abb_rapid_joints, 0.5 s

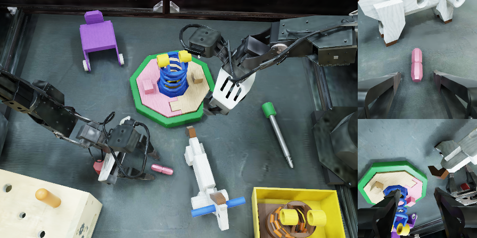R joints -11 -9 32 4 44 17, 56 -107 136, 3 36 -93, -87 47 15, 54. L joints -1 22 48 19 -39 -8, -54 20 10, -23 -82 -53, -96 26 1, 42. Camera -261 -11 699, 44 -4 -90, 1 -100 5
T_ROB_R: MoveAbsJ [-11.5,-8.6,31.8,3.8,44.4,17.4], vmax, fine, tool0;
T_ROB_R: g_MoveTo 54.1;
T_ROB_L: MoveAbsJ [-1.2,22.2,47.7,19.4,-38.6,-8.0], vmax, fine, tool0;
T_ROB_L: g_MoveTo 41.7;

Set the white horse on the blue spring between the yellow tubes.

T_ROB_R: MoveAbsJ [1.9,-3.1,21.2,-4.6,59.2,54.6], vmax, fine, tool0;
T_ROB_R: g_MoveTo 54.3;
T_ROB_L: MoveAbsJ [-0.9,22.2,47.1,19.5,-38.6,-7.7], vmax, fine, tool0;
T_ROB_L: g_MoveTo 41.2;
